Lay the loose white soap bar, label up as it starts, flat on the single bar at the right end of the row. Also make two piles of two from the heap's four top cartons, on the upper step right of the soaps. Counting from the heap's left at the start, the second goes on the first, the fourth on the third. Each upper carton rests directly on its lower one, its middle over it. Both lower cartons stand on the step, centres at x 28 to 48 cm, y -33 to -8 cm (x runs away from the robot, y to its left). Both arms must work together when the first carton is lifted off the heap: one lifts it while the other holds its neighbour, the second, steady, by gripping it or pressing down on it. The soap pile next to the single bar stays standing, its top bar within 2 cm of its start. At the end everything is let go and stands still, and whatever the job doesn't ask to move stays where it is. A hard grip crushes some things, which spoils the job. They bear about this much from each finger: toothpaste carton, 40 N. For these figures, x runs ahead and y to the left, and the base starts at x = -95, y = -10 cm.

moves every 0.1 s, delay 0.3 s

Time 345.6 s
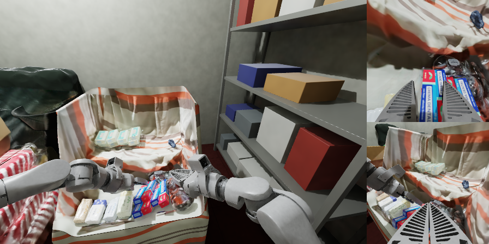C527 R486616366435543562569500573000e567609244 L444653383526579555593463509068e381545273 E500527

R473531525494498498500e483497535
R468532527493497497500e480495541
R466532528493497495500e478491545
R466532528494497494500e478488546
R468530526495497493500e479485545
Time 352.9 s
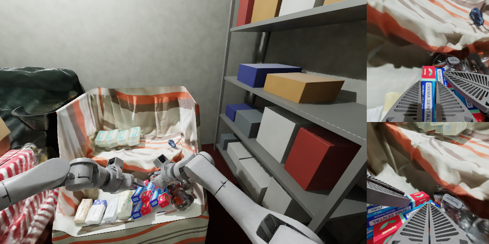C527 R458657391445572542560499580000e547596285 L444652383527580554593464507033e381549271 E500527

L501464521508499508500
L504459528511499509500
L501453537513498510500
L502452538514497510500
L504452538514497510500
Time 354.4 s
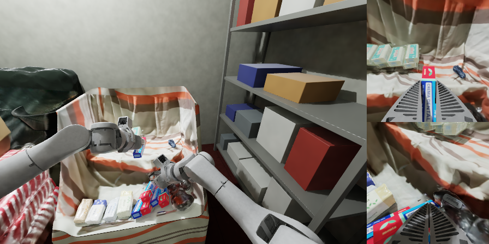C527 R458657391445572542560499580000e547596285 L442608411499561579600494506033e385552281 E500527

L500498501
hold
hold
hold
hold
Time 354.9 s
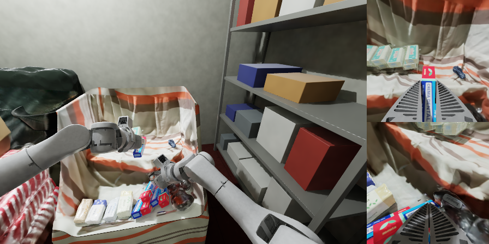C527 R458657391445572542560499580000e547596285 L442607412499560580600494506033e385551281 E500527

hold
R504490496501501501500
R509480492503501503500
R515464487505501506500
R519454483506502508500
R520451480507501509500
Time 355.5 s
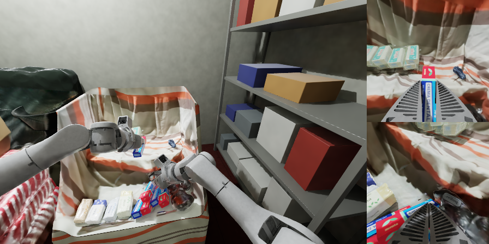C527 R460655389445572543561499579000e549598283 L442607412499560580600494506033e385551281 E500527

R521452478507500509500
R524453480506499508500
R526454482506497508500
R529454485506495508500
R530453487506494509500
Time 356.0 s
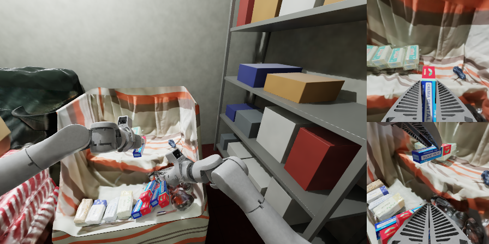C527 R471632382437559551563499578000e562604272 L442607412499560580600494506033e385551281 E500527

R530453488506494509500
R529454487507494508500
R529454487507494508500
R529454486506494508500e529493490
R526458487506494507500e524493492
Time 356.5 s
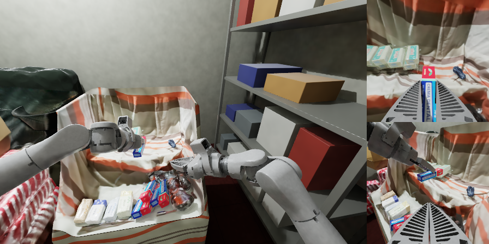C527 R487609375426544551557501582000e578605265 L442607412499560580600494506033e385551281 E500527

R523463489506495506500
R514474492504496505500
R508483494503497503500
R503489498
R499493499
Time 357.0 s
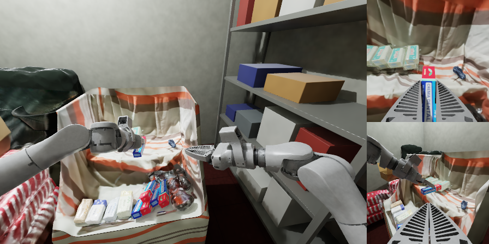C527 R502590370417530547549500587000e589603260 L442607412499560580600494506033e385551281 E500527

R498495499
R498495499
R498494499
R498495499
R499496500
R499497500
R500498500
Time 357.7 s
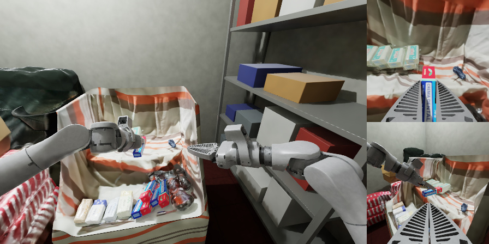C527 R503587369416528546548500588000e590602260 L442607412499560580600494506033e385551281 E500527

hold
L500502504e501501503
L498507514500499498500e505504509
L495513529500497497500e510507517
L494518541500496498500e517508527
L497519548501497499500e522507533
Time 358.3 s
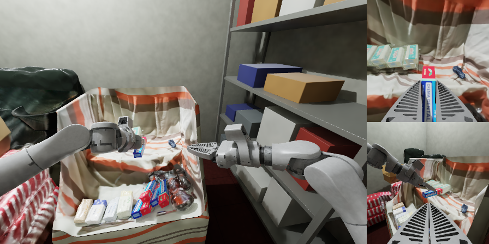C527 R503586369416528546548499588000e590602260 L442608413499561580600493506033e386551283 E500527

L500518552501497500500e526504536
L502518551501498502500e530501538
L504513550502500504500e531496537
L504508544502501505500e531493533
L503501538502501506500e528491528
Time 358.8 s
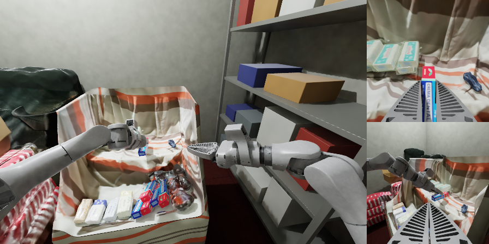C527 R503586369416528546548499588000e590602260 L441621432496562578599492511033e395554296 E500527

L502498530502501506500e523491522
L502496519502501504500e514494513
L501495509e506497505
L499497504
L499499502
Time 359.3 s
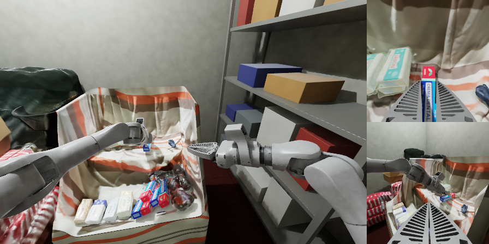C527 R503586369416528546548499588000e590602260 L442627450492560580600500509033e408551310 E500527

hold
hold
hold
hold
hold
hold
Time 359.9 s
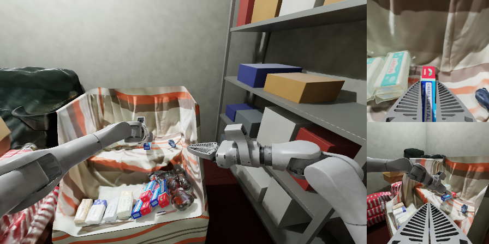C527 R503586369416528546548499588000e590602260 L442626451492559580600501509033e409551311 E500527

L499502500
L499503500
L500503500
L501504500
L501504500
L501504500
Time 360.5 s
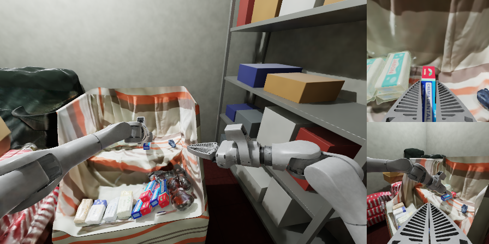C527 R503586369416528546548499588000e590602260 L442626451492559580600502509033e409551311 E500527

L501504500
L501504499
L500504499
L500504500
L500504500
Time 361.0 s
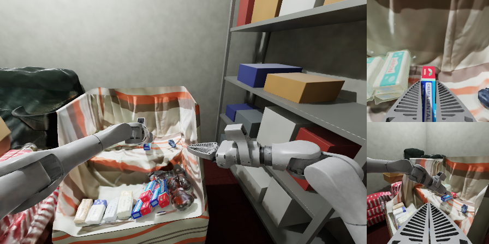C527 R503586369416528546548499588000e590602260 L442627452492559580600502509033e410551311 E500527

L501504500
L501504499501500500500
L501503499
L501502499
hold
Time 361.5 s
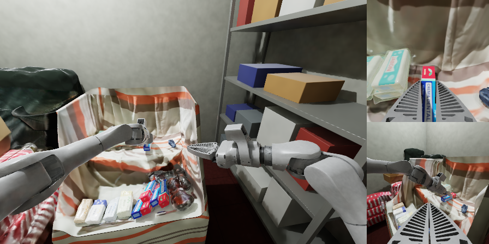C527 R503586369416528546548499588000e590602260 L442628452492559580600502509033e410552311 E500527

hold
L500501499500500500514
L500500499500500500513
L500500500500500500508
L499501500
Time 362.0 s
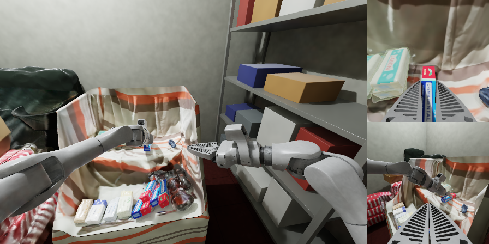C527 R503586369416528546548499588000e590602260 L442629452492558581600501509035e410552311 E500527

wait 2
L500489491499500499500
L501477482
L503468473495501495500
L504466468492502490500
L502464471492502490500
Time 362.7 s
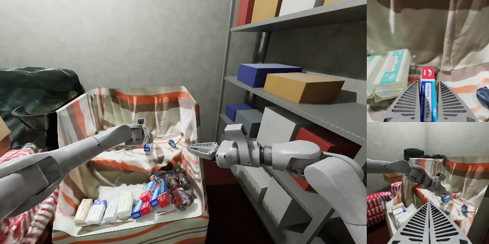C527 R503586369416528546548499588000e590602260 L443625450492558581600501509044e408551309 E500527

L501468473492502491500
L501477481494501494500
L499485489496501496500
L502493494498501498500
L500496498
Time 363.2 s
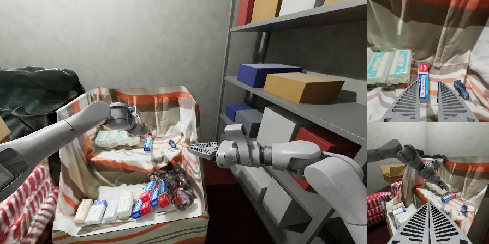C527 R503586369416528546548499588000e590602260 L444610436504568573599486508044e397544303 E500527

L501499498
L502499498
L502499498
L502499499
hold
hold
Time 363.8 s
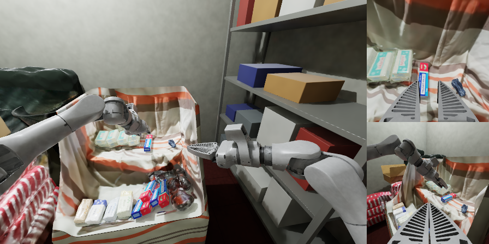C527 R503586369416528546548499588000e590602260 L444607434506570571598484508044e396542301 E500527

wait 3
L502512492499501498500e496503494
L505543468496502493500e486510480
L508576437492502488500e475515462
L509597408488502486500e471512451
L509593394486502486500e473504448
L507574400487500488500e479496455
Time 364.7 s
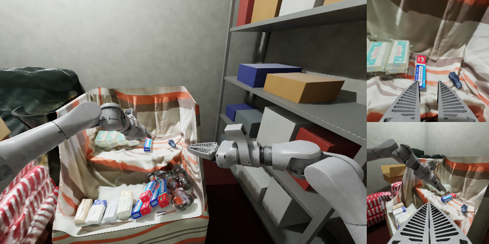C527 R503586369416528546548499588000e590602260 L447616426513571569597477506044e392543296 E500527

L503547430491499492500e487494471
L498520469497499497500e494496487
L497505493
hold
hold
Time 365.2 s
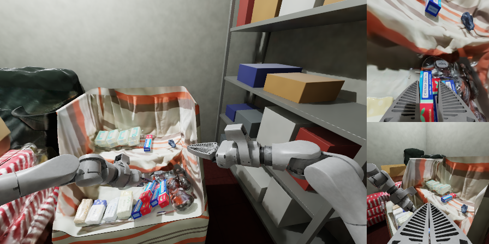C527 R503586369416527546548499588000e590602260 L452650385530578554591459509044e382545278 E500527

hold
L501504501499501500506
L501505502497501499506
L501505502497501499500
L502504502
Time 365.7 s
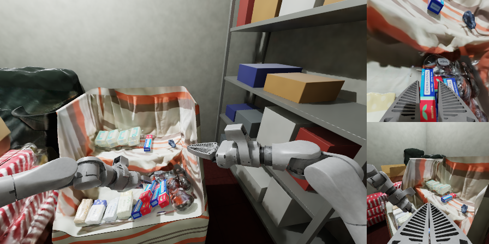C527 R503586369416527546548499588000e590602260 L452651384530578554590458510045e382544277 E500527

L503504501498501498500
L503504501497501498500
L502502501
L503502500
L503503499
